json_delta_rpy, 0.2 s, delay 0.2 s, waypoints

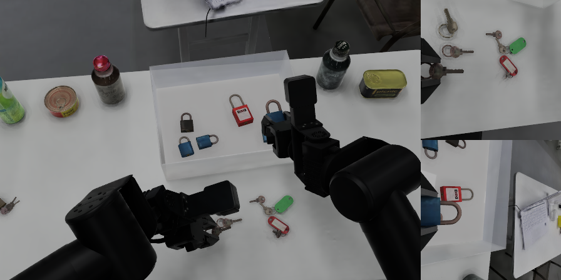R 575 -132 134, 76 9 -64, 12 -99 1, 35. L 376 32 69, 3 -48 -88, -100 -5 -1, 20. Camera 142 55 870, 48 -5 -88, -11 -99 0

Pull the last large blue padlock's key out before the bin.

{"right": {"position": {"x": 79.5, "y": -8.7, "z": -70.0}, "rotation": {"roll": 0.3, "pitch": 4.7, "yaw": -7.8}, "grip": 0.22}, "left": {"position": {"x": -5.2, "y": -29.6, "z": -46.0}, "rotation": {"roll": 0.5, "pitch": 0.4, "yaw": -0.4}, "grip": 0.05}}
